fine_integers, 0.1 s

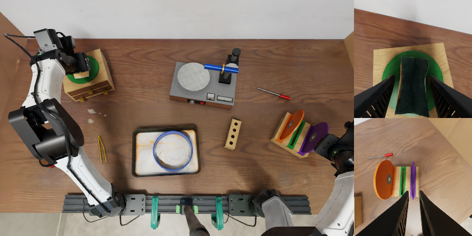R 201 -455 168, 50 -34 -79, -55 -84 1, 21. L 529 439 124, 56 13 -82, 24 -97 1, 66. Camera 64 35 786, 34 0 -94, 0 -100 0
20117,-45506,16774,26898,-7937,9043,2124,52935,43942,12404,-29134,-3569,-9140,6554

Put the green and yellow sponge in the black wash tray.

20106,-45492,16801,26889,-7923,9069,2410,52888,44047,12428,-29127,-3570,-9126,6263
